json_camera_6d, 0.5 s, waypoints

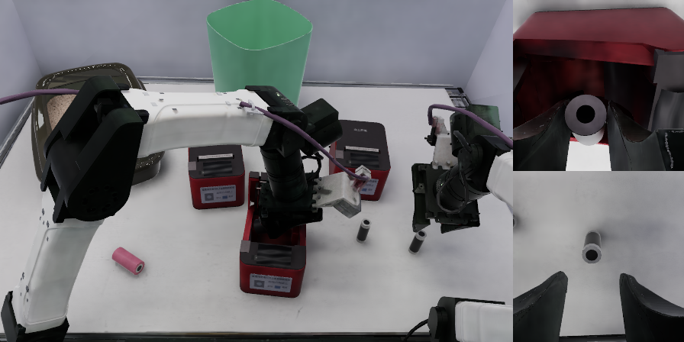R 306 92 759, 0 29 96, 100 5 -1, 46. L 38 96 761, 22 72 66, -14 69 -71, 27. Camera 699, 2 -69 -72
{"right": {"position": [0.306, 0.092, 0.759], "rotation": [0.049, -0.955, 0.292, 0.999, 0.047, -0.013], "gripper": 0.046}, "left": {"position": [0.038, 0.096, 0.761], "rotation": [0.967, -0.063, -0.248, -0.137, 0.692, -0.708], "gripper": 0.027}}

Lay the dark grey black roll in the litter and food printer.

{"right": {"position": [0.306, 0.092, 0.759], "rotation": [0.050, -0.955, 0.293, 0.999, 0.049, -0.010], "gripper": 0.046}, "left": {"position": [0.030, 0.123, 0.794], "rotation": [0.991, 0.041, -0.129, -0.121, 0.700, -0.704], "gripper": 0.000}}
